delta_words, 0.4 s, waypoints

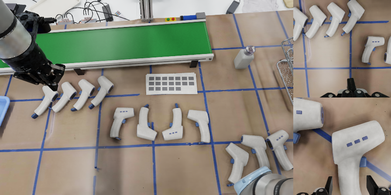R 624 771 118, 0 100 0, 80 0 60, 57. L -287 460 244, 0 100 -6, 100 0 2, 1. Camera 815, -5 91 40, 100 5 0

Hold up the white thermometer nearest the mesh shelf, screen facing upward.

R right 1 down 13 near 1 cw 1 close 1 L close 1
